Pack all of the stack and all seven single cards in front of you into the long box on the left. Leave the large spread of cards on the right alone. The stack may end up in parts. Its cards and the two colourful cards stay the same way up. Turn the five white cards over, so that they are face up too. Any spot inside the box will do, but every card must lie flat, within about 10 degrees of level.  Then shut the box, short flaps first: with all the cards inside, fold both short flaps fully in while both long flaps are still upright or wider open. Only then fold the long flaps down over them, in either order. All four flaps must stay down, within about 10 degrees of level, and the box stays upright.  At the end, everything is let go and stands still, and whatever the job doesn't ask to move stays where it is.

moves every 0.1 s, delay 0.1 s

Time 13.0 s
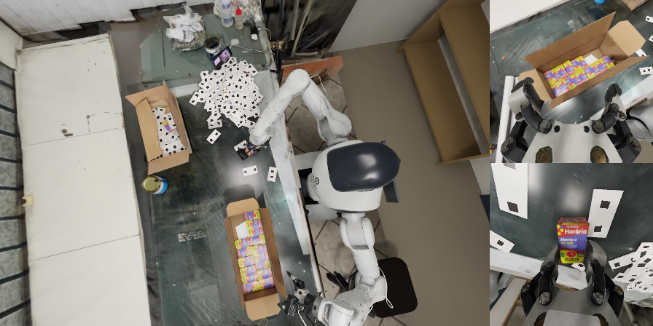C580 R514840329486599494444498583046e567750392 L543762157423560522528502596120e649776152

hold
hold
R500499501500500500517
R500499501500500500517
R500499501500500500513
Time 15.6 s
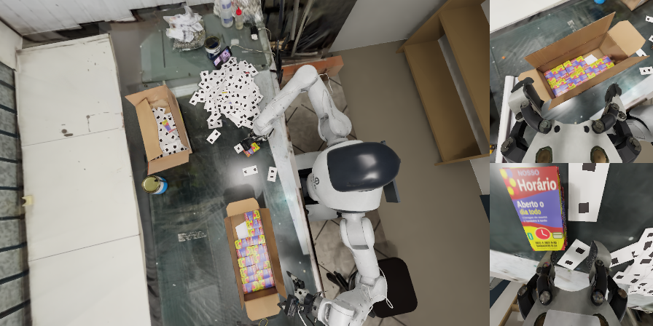C580 R517846342484598492445497584062e579754400 L543762157423560522528502596120e649776152

R493500495
R498500498
R507499493
R515499486
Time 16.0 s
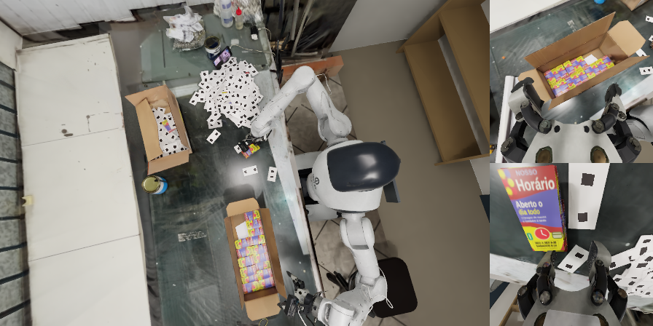C580 R515846341483598493445497584062e576753398 L543762157423560522528502596120e649776152

R518502482
R517505483
R510508490
R503510495
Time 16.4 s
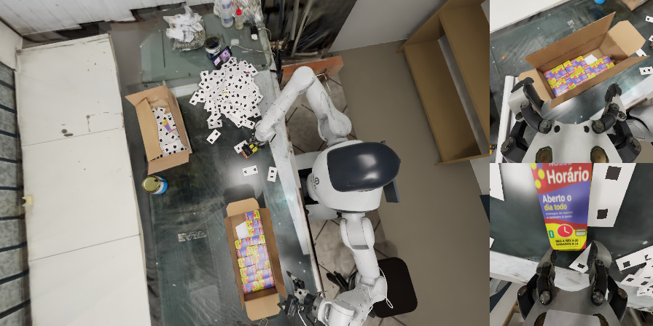C580 R521848335483598492445497584062e575753398 L543762157423560522528502596120e649776152

R500506499
R501502500e501505501
R500500500500500500468e502505502
R501500500500500500468
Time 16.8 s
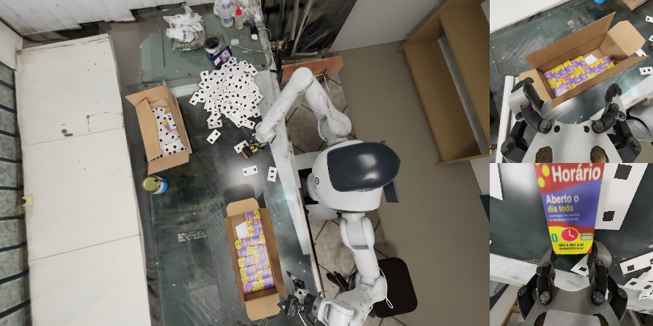C580 R521850334483598492445497583056e574754397 L543762157423560522528502596120e649776152

R501499501500500500479
R501499501500500500479
R501500500500500500479
hold
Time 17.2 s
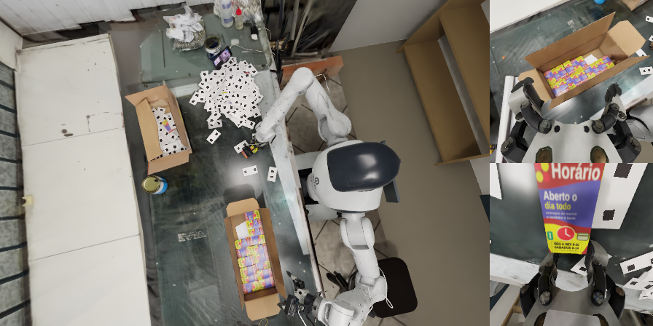C580 R521850334483598492445497583051e575755398 L543762157423560522528502596120e649776152

hold
R500493500
R500486500
R498476498
R498470498
R497477479499505501490
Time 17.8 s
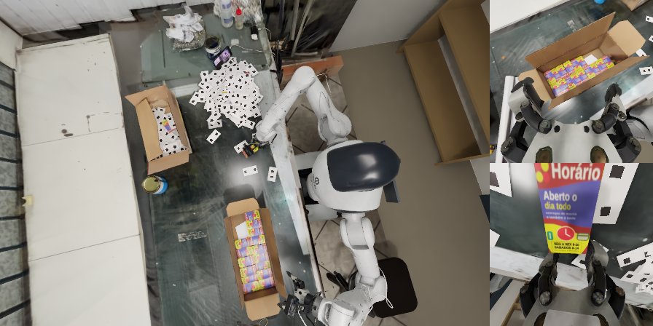C580 R522843334484598493445497583051e575754398 L543762157423560522528502596120e649776152

R497487460499510501490
R500496447500510501490
R501502444500511500490e458507467
R502504443500511500490e459514463
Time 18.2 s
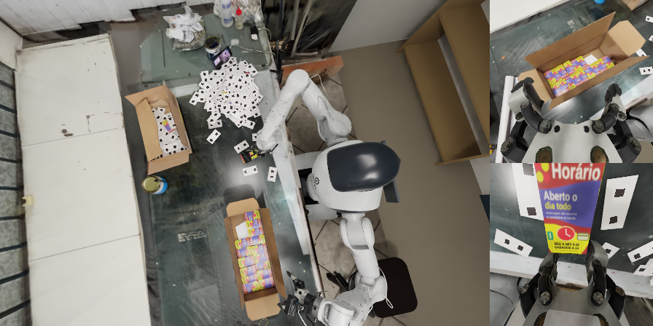C580 R521838319482598495459497591051e565751390 L543762157423560522528502596120e649776152

R501505442499511500490
R501504442499511500490
R500504442499512500490 Le504496500
R494502446503515502490e470440416 Le504496500
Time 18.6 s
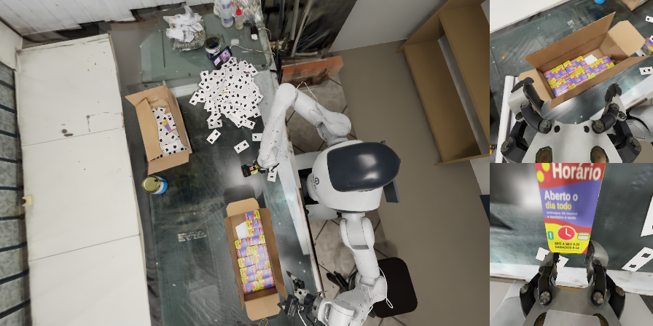C580 R523840296484599495474501597051e551751373 L543762157423559522528502596120e649776152

R492502442504517503490e477450408
R492512456504513503490e484472425 L497502513499500498500
R492522471503509503490e489492445 L494504526498501495500
R495521491502502502490 L490508545497502492500
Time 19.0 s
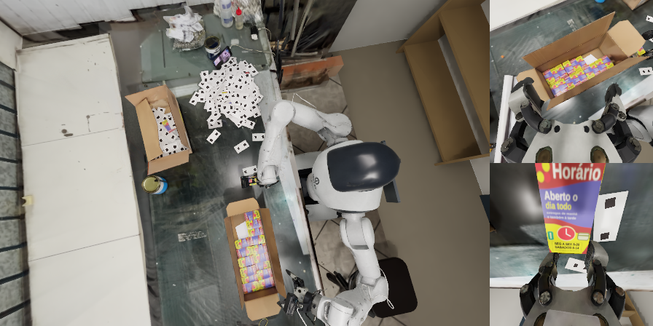C580 R521844278483598499491499600051e543739349 L542762161424561521528502596120e649774151

R498516500 L488511557496501490500
R499509500 L487513564495502489500
R499505500e502487486 L487513564496503488500
R498503500500500501515e503481483 L487514563496503488500
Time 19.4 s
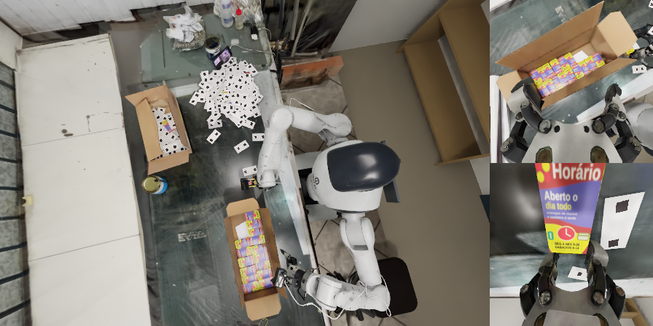C580 R521849276482598500492498600051e541740343 L537766183434572519529502596120e641761146

R497501502501500501515 L487514562495503488500
R498501503501500501512 L488514563495503488500
Re504487487 L487513562495502489500
R501487500e508475487 L486513561495502489500
